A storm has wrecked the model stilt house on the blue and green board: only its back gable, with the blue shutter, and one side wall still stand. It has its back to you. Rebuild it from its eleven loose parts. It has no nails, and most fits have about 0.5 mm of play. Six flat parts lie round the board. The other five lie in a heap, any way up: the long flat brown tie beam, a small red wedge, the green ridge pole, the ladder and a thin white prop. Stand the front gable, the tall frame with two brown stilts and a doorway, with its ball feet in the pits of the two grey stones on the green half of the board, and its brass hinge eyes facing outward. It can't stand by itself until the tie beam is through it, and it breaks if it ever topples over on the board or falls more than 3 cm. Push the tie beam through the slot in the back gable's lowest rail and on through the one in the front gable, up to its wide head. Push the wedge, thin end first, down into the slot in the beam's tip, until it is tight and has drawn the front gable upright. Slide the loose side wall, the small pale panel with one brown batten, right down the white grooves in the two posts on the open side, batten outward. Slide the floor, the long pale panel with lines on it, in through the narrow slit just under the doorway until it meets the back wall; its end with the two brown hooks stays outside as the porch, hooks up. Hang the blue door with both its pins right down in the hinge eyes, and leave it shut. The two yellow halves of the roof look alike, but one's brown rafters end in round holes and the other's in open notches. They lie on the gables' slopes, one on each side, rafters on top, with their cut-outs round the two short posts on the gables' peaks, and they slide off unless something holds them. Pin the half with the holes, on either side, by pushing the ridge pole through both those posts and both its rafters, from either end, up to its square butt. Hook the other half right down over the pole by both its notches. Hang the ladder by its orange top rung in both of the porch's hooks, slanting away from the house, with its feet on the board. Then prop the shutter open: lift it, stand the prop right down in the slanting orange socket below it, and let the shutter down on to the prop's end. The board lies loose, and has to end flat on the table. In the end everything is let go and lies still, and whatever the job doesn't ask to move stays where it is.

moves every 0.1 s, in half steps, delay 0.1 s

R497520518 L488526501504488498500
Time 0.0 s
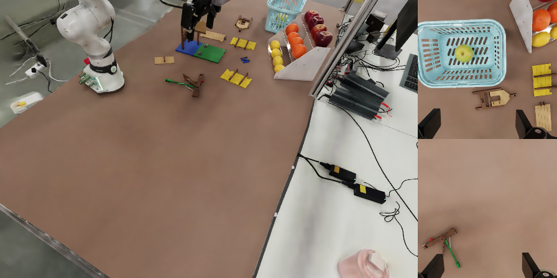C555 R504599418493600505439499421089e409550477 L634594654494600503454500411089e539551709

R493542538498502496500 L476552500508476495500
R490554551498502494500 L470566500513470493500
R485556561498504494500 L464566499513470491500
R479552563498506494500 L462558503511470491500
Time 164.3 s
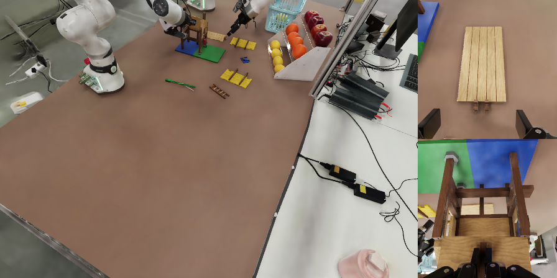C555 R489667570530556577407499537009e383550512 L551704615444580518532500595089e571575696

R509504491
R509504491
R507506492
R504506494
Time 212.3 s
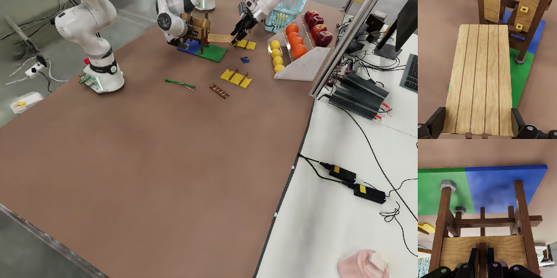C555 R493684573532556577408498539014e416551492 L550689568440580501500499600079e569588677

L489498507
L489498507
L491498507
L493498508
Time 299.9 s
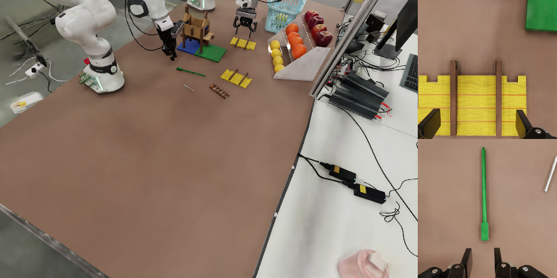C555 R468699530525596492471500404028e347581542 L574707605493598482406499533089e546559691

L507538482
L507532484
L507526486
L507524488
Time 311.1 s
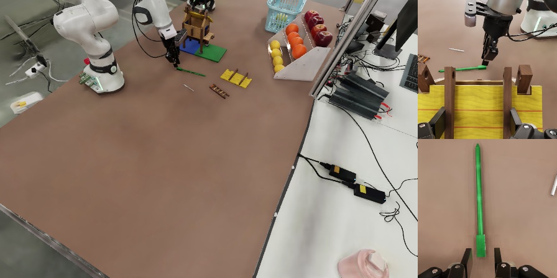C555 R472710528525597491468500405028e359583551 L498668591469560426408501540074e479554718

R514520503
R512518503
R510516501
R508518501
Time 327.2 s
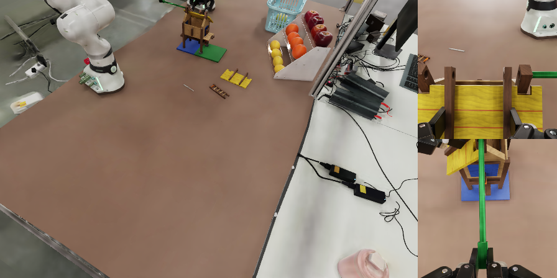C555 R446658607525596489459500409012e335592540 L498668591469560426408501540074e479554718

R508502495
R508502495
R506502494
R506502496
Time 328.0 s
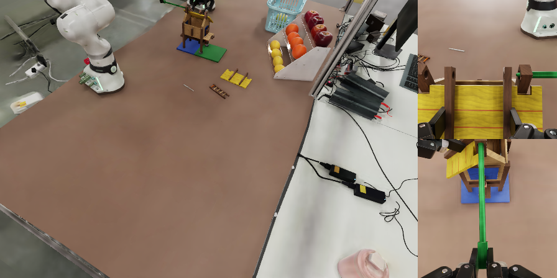C555 R448658606525596489460500409012e335592540 L498668591469560426408501540074e479554718

hold
R496500502
R496500502
R496500502
R496500502
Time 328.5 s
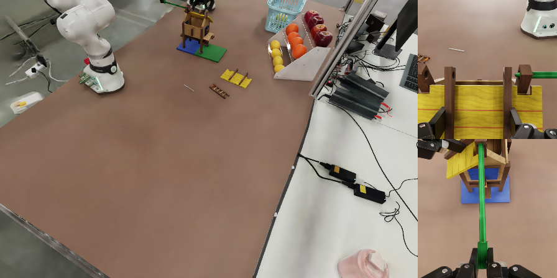C555 R448658606525596489460500409012e336591540 L498668591469560426408501540074e479554718

R496500502
R496500502
R506502498
R514502495500502500490
R516502495
R521502492
R525502492
R525502490
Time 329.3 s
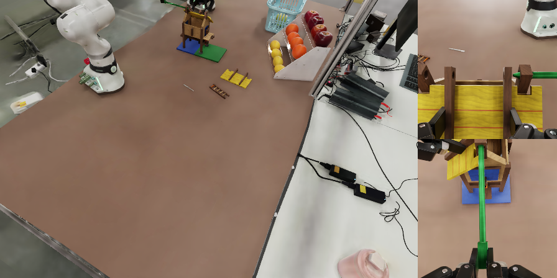C555 R449658606525596490459501409012e336591540 L498668591469560426408501540074e479554718

R527502490
R529502490
R527502490
R525502492
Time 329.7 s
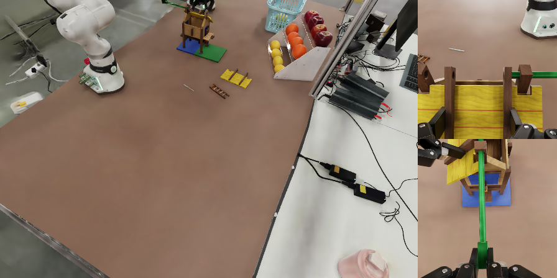C555 R451658605525596490459501409012e337590540 L498668591469560426408501540074e479554718

R525502492
R523502492
R523502492
R523502492
R523502492
R523502492
R523502492
R523502492
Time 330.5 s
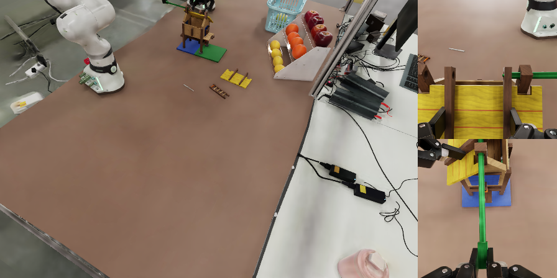C555 R452658605524596490459501409012e338590541 L498668591469560426408501540074e479554718

R512502497
R498500504
R489498507
R487498507
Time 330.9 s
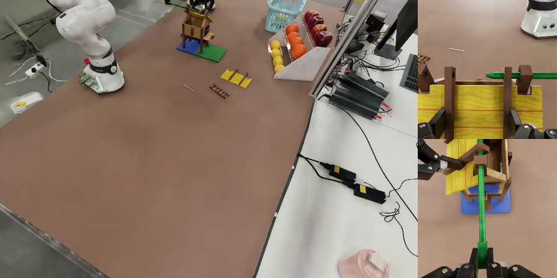C555 R456658603525596489459500409012e339590542 L498668591469560426408501540074e479554718

R487498507
R487498507
R487498507
R487498507
R487496507
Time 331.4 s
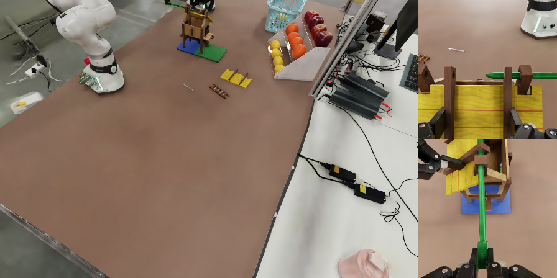C555 R455659603525596489459500409012e339590543 L498668591469560426408501540074e479554718

R488498505
R490498505
R492498501
hold
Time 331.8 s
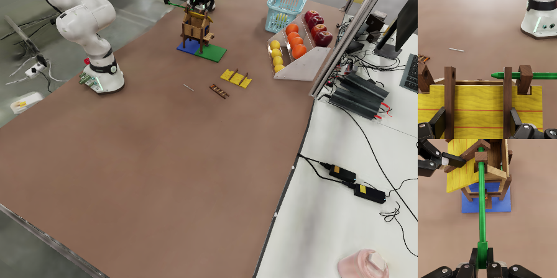C555 R454658604526596489459500409012e338590542 L498668591469560426408501540074e479554718

hold
R506498494
R506498494
R506498494
R506500494
R506500494
R506500494
R506502494
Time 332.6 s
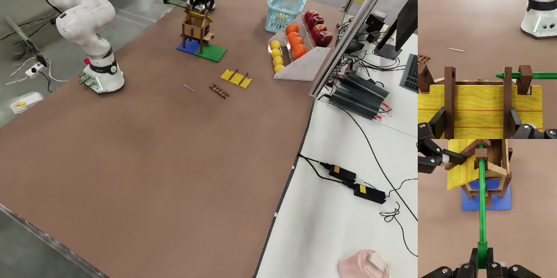C555 R453658605525596489459500409012e338590542 L498668591469560426408501540074e479554718

R506502494
R504502496
R502502496
R502502496
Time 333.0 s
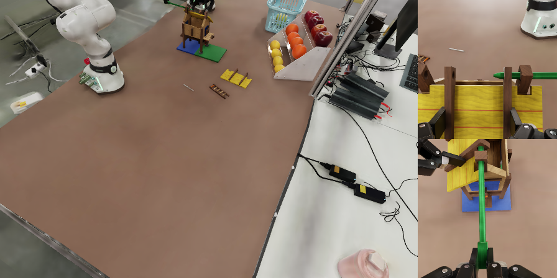C555 R454658604525596489458501409012e339590542 L498668591469560426408501540074e479554718

R500502498
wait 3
R504502496
R510502495500498498490
R519502491
R525502490
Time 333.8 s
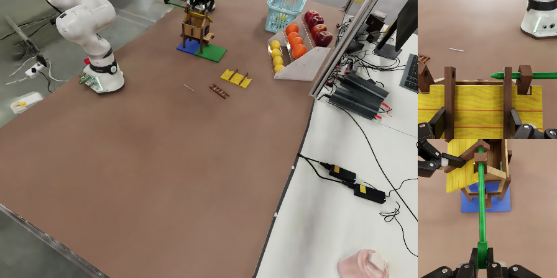C555 R454658604525596489459500409012e339590542 L498668591469560426408501540074e479554718

R531502488
R533502488
R535502491
R535502491
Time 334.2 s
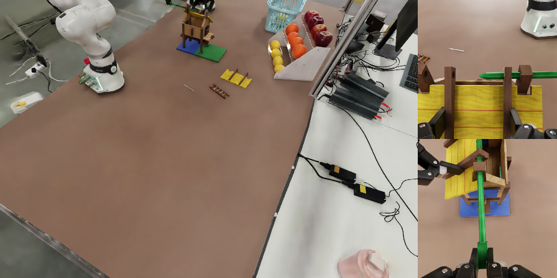C555 R458658602525596488459499409012e340590544 L498668591469560426408501540074e479554718

R533502492
R531502492
R527504494
R526504496
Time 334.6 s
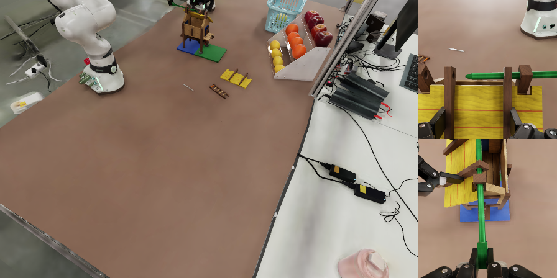C555 R461658600524596488459499409012e342590545 L498668591469560426408501540074e479554718

R527504494
R529504494
R527504494
R524504496
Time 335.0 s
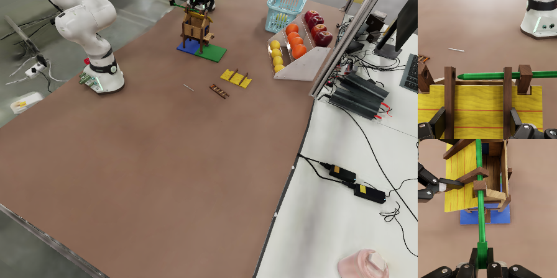C555 R463658599524596489459500409012e343590545 L498668591469560426408501540074e479554718

R520504497
R516504499
R514504499
R514504501
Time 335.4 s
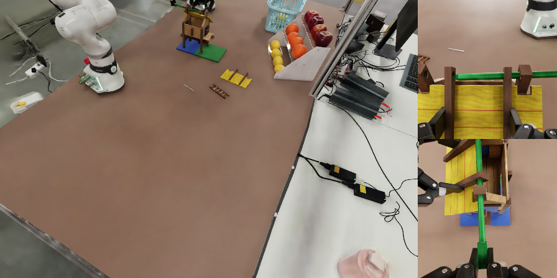C555 R464658599524596489459500409012e344589546 L498668591469560426408501540074e479554718

R512504501
R508504501
R506502502
hold
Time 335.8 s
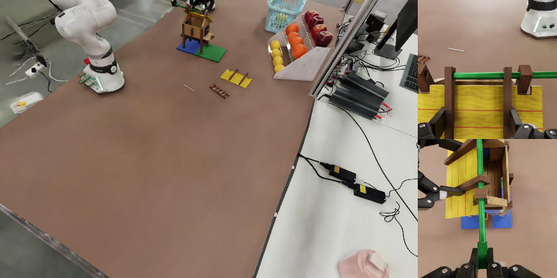C555 R466658599526596489459501409012e344589546 L498668591469560426408501540074e479554718

hold
hold
hold
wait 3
L500500500500500500514
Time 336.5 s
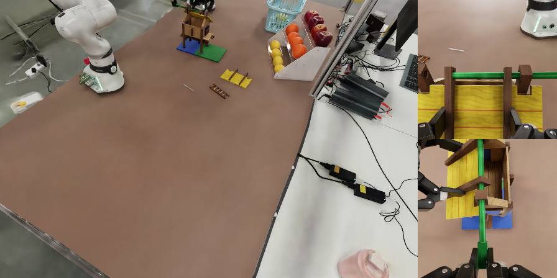C555 R466658599526596489460501409012e344589546 L498668591469560426408501540074e479554718

L500500500500500500507
L500500500500500500506
hold
L504496498
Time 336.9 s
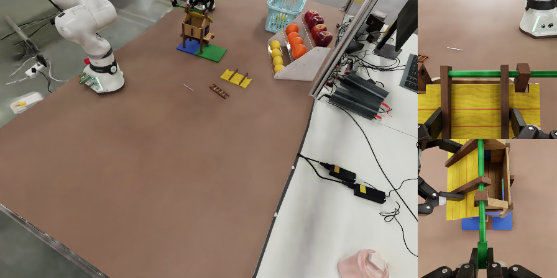C555 R466658599526596489460501408012e344589546 L498669592468560426408501540080e479554718

L504496496
L504496496
L504496498
L504496498
L504496498
L504496498
L504496498
L502496498
L502496498
